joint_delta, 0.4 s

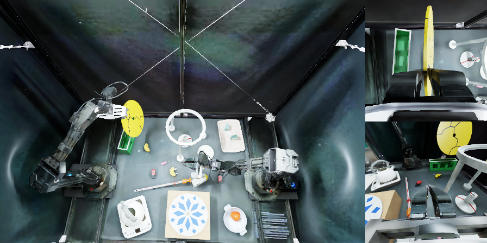R joints -11 4 51 -2 -45 2, 76 -11 155, 15 97 -19, 99 -15 -1, 0. L joints 58 -22 6 -3 80 -31, 257 292 330, 32 -27 -91, -8 -96 25, 5. Camera -204 -2 1250, 43 0 -90, 1 -100 1

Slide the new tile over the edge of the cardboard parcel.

R549507419475683540500 L492540476556597551495
